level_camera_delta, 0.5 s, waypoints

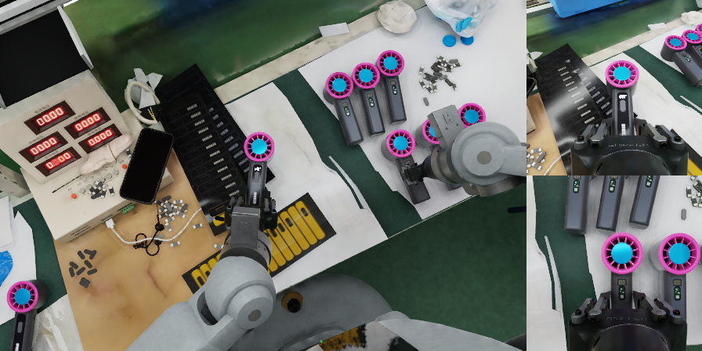R 303 977 249, -7 98 16, 93 0 36, 34. L -14 919 200, 7 75 66, 100 -1 -9, 34. Camera 1010, 0 97 24, 100 0 0

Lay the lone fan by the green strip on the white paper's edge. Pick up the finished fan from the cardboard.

R500500500500500500486 L506500508501501501487
